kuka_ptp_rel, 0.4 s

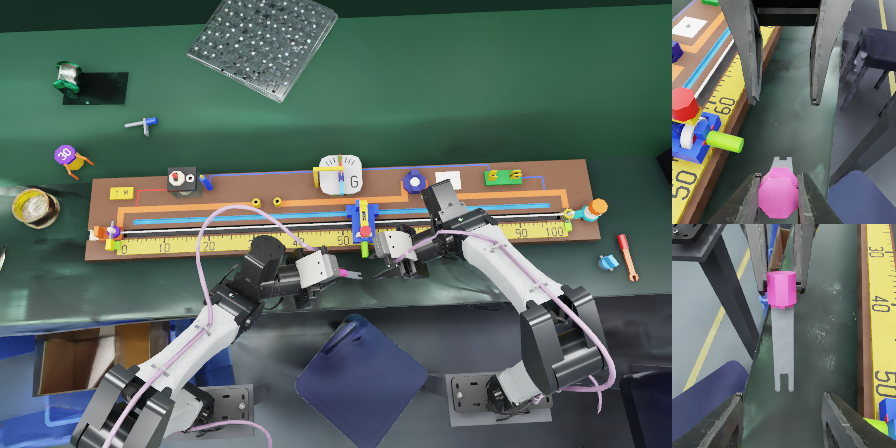R joints 20 101 62 -41 -58 -73, 258 -65 132, -20 82 -53, 98 19 -9, 38. L joints -34 84 37 10 40 21, 243 16 147, 15 -88 -46, -98 -21 8, 16. Camera 81 24 1084, 27 -1 -96, -5 -100 0

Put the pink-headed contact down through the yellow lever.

R: PTP_REL {A1 -0.02, A2 0.04, A3 0.13, A4 -0.06, A5 0.01, A6 -0.03}
R: GRIP(38.2)
L: GRIP(0.2)
